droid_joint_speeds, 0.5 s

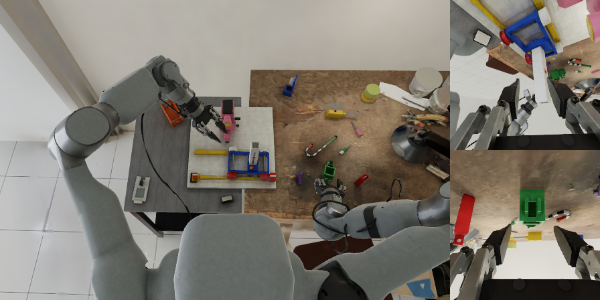R joints -124 -31 36 133 -69 -41 -56, 396 -355 75, 72 -24 -65, 31 95 0, 59. L joints -45 -67 106 -63 106 21 -74, 498 30 198, -37 -61 -70, 86 -51 0, 36. Camera -7 4 1229, 40 2 -91, 1 -100 -1

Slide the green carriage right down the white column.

[-0.35, 0.04, 0.29, -0.18, -0.07, 0.04, -0.02, 0.40, 0.00, 0.00, 0.00, 0.00, 0.00, 0.00, 0.00, 0.64]
